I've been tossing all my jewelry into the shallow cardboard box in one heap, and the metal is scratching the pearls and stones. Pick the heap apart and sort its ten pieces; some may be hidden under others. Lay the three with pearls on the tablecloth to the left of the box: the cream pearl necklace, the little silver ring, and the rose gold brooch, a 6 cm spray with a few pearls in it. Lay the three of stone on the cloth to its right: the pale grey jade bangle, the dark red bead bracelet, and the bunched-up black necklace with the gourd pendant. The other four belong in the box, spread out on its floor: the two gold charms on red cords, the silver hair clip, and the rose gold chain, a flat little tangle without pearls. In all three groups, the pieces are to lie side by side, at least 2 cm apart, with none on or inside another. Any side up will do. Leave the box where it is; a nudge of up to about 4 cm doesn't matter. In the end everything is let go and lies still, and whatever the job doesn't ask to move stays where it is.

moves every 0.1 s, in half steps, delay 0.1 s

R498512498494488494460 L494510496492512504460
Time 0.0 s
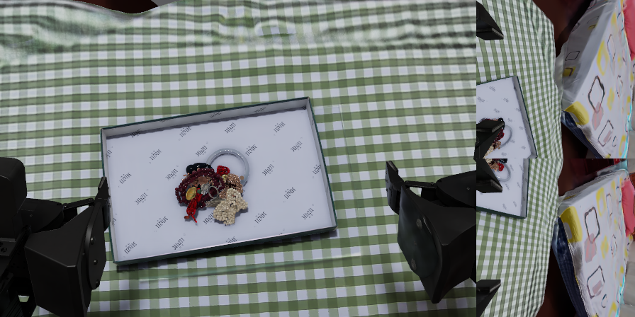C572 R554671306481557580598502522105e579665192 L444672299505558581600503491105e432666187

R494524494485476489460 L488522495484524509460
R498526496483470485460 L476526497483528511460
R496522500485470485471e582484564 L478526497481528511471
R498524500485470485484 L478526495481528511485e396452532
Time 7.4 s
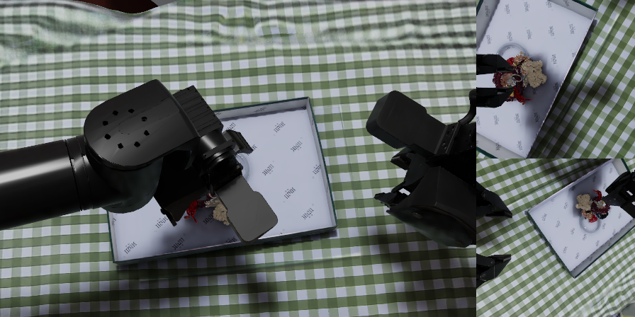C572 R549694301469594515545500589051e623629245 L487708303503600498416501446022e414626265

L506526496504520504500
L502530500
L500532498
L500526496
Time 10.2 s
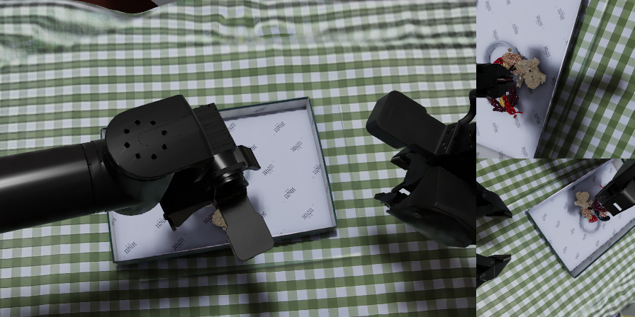C572 R549694301469594515545500589051e623629245 L488712301499600499410499456002e416626266

L453444519
L445444523498500496499
L465464514
L488484509
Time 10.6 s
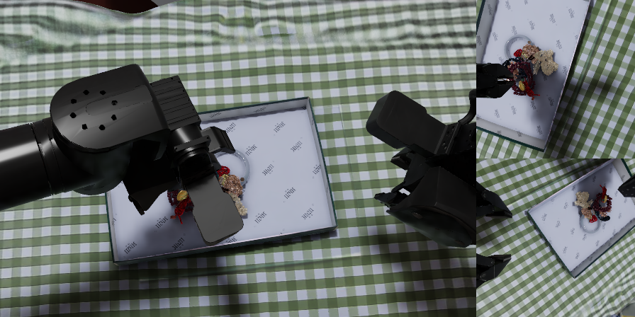C572 R549694301469594515545500589051e623629245 L479703304501600497410499456002e409621264

L504496498
L504496500
L504496500
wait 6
L472502498500488500499
L446502495498476498499
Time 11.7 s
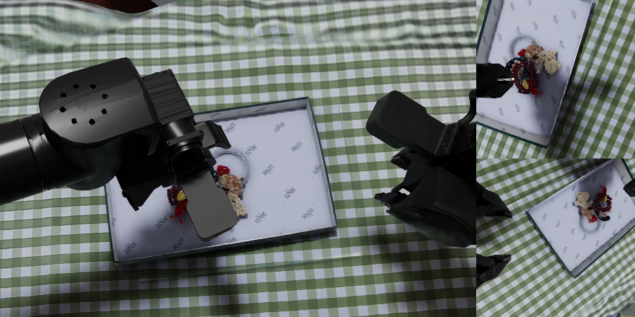C572 R549694301469594515545500589051e623629245 L478701305501600497411500455002e406620263

L429506492498472498499
L431504492498472496499
L433504490498472496499
L431504492498470498499
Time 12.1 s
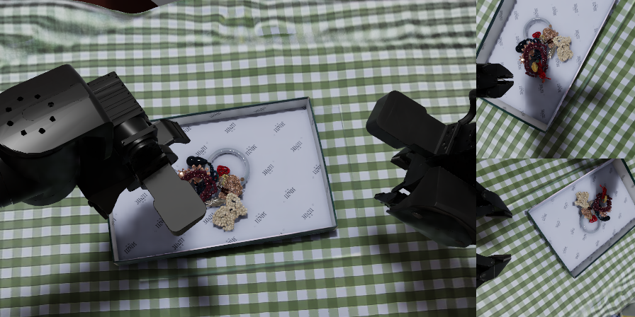C572 R549694301469594515545500589051e623629245 L465702304503600497421501439002e398619256

L433506490498470496499
L431504490498472496499
L429504490498472498499
L431504492498472498499
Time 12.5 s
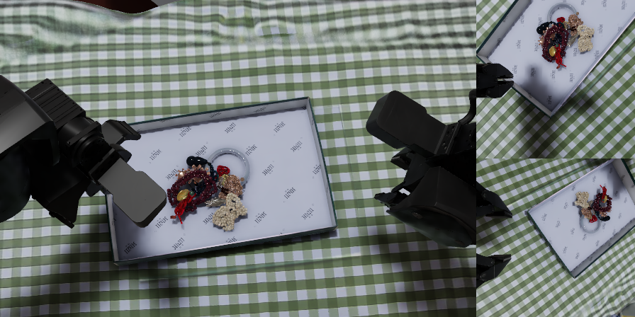C572 R549694301469594515545500589051e623629245 L451702302506600496435501424002e390618247

L431506492498470496499
L431504492498470496499
L429504492498470498499
L429504492498470498499
